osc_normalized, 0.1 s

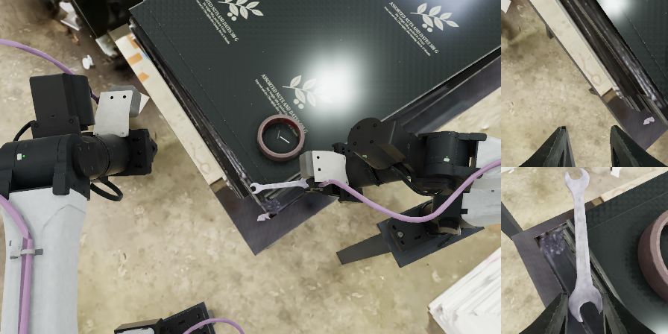R 157 -74 142, 30 63 -71, 94 -34 9, 23. L 300 185 238, 31 -35 -88, -43 -88 20, 30. Camera 25 106 814, 29 -12 -95, -39 -92 0

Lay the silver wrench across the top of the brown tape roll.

[0.023, -0.007, 0.015, 0.007, 0.006, -0.029, 0.60, -0.003, 0.052, 0.019, 0.011, -0.002, 0.036, 0.35]
